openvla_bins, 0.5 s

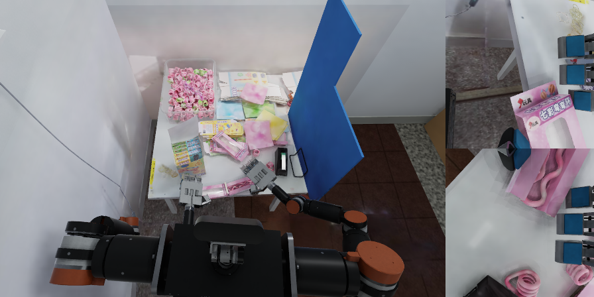R 164 180 1377, 19 37 91, 14 91 -40, 47, tips -99 -57 141, -113 -132 143, -76 -132 135, -49 -146 130. L -142 247 1314, -26 49 83, -46 -82 34, 55, tips -100 57 140, -114 138 143, -77 138 136, -47 148 130. Camera 1311, 2 -50 -86

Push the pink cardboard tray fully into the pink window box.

125 129 127 128 128 128 82 128 128 128 128 128 128 128 128 128 128 128 128 128 128 128 128 128 128 95 128 128 128 128 128 128 128 128 128 128 128 128
